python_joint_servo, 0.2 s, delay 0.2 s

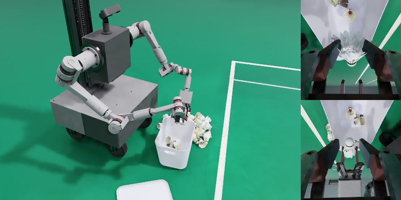R joints 147 -95 -108 -57 46 105 108, 577 -2 361, -11 51 -85, -98 -20 1, 40. L joints -115 -79 138 -104 -40 85 -157, 557 94 305, 9 -47 -88, 98 19 0, 43. Torso joints 26. Base. Camera 1042 -1271 1435, -39 73 -56, 88 47 0
right.servo_j([2.558, -1.653, -1.886, -0.998, 0.803, 1.841, 1.890])
right.gripper.move(0.040)
left.servo_j([-2.013, -1.371, 2.406, -1.813, -0.693, 1.488, -2.733])
left.gripper.move(0.043)
torso.move(0.026)
base.move(0.000, 0.000, 0.000)

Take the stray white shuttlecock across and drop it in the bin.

right.servo_j([2.564, -1.661, -1.900, -0.996, 0.812, 1.839, 1.906])
left.gripper.move(0.041)
base.move(0.000, 0.000, 0.001)
